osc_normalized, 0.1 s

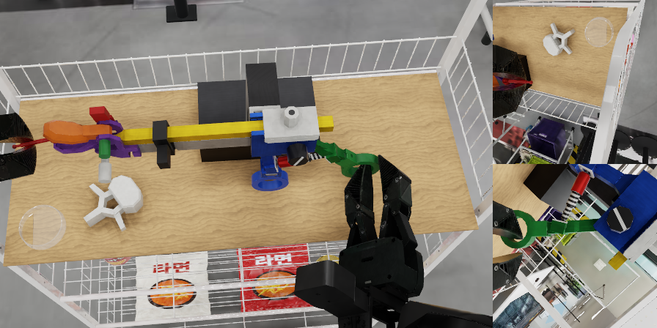R 535 -149 114, 98 -15 -10, -4 -71 70, 17. L 538 252 230, 53 -26 -81, 85 18 49, 2. Camera 239 38 774, 43 -3 -90, -8 -100 0

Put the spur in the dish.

[-0.062, 0.008, 0.009, 0.000, 0.000, 0.000, 0.62, -0.033, 0.057, -0.040, 0.029, 0.021, 0.021, 1.00]
